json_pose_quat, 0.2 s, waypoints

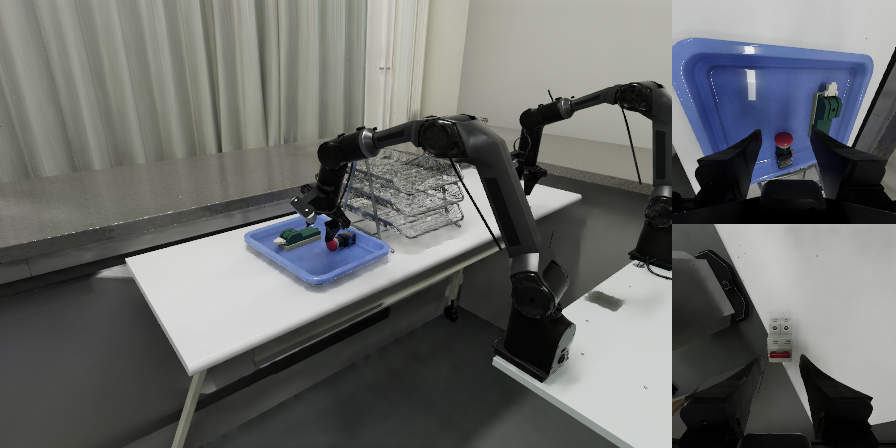R 361 -286 96, 0 -1 -100, 93 -36 0, 47. L 492 384 90, 35 -2 -94, 93 12 35, 68. Camera -235 875 472, 74 -55 -39, -60 -80 0
{"right": {"position": [0.361, -0.286, 0.096], "rotation": [0.001, 0.825, 0.565, -0.003], "gripper": 0.047}, "left": {"position": [0.492, 0.384, 0.090], "rotation": [0.140, 0.656, 0.734, 0.111], "gripper": 0.068}}

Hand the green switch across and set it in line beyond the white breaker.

{"right": {"position": [0.361, -0.287, 0.100], "rotation": [0.000, 0.825, 0.565, -0.002], "gripper": 0.048}, "left": {"position": [0.562, 0.396, 0.097], "rotation": [0.190, 0.676, 0.703, 0.114]}}
